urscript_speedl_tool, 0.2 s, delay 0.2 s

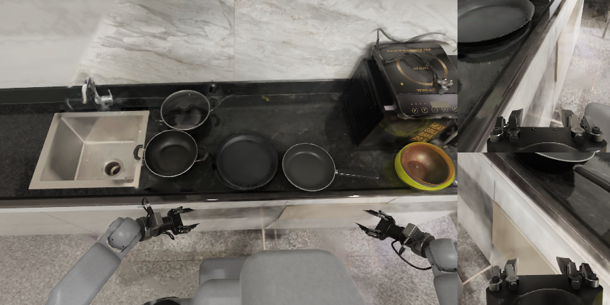R 515 1040 242, -42 73 55, 60 -23 77, 59. L -143 1025 241, 66 68 33, 38 7 -92, 54. Camera 1447, -1 89 46, 100 1 0

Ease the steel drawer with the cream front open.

speedl(in_tool([-0.015, 0.001, 0.018, 0.01, -0.03, -0.08]), a=5) # right
rq_move(86) # right
speedl(in_tool([0.018, 0.016, 0.040, -0.02, 0.01, 0.05]), a=5) # left
rq_move(99) # left
